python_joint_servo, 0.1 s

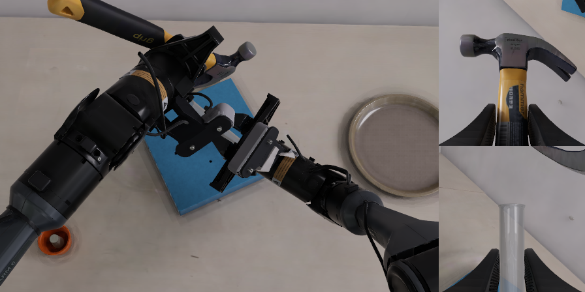R joints 13 122 -60 -40 -60 3, 441 -1 159, 57 82 -5, 79 -53 29, 19. L joints -36 107 -100 18 36 103, 461 23 309, 77 -29 -57, -21 73 -66, 27. Camera 86 -24 886, 39 1 -92, 1 -100 0
right.servo_j([0.229, 2.137, -1.044, -0.705, -1.049, 0.056])
right.gripper.move(0.019)
left.servo_j([-0.627, 1.867, -1.739, 0.310, 0.633, 1.793])
left.gripper.move(0.027)

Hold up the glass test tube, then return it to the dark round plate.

right.servo_j([0.307, 1.906, -0.862, -0.312, -0.712, -0.202])
right.gripper.move(0.008)
left.servo_j([-0.628, 1.868, -1.728, 0.311, 0.620, 1.762])
left.gripper.move(0.000)
